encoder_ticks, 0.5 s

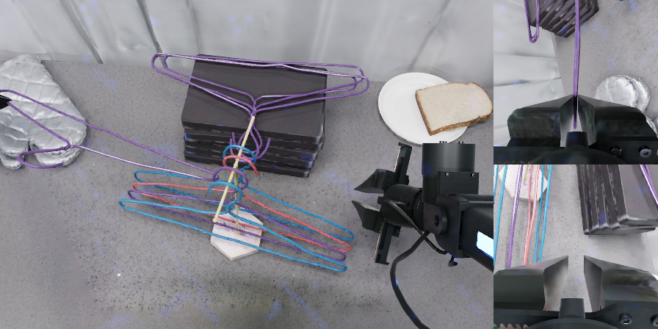R joints -1 90 39 -5 -24 104, 350 -187 170, 50 39 -77, 86 -24 44, 17. L joints 29 138 119 -61 51 -30, 497 377 217, 45 -63 -63, -61 29 -73, 5. Camera -3 1 872, 51 -2 -86, -1 -100 1
2032,3075,2495,1992,1780,3233,17,2381,3619,3399,1348,2625,1712,5

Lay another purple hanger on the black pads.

2042,3125,2546,1771,1743,3292,16,2319,3538,3152,1847,2688,1447,0
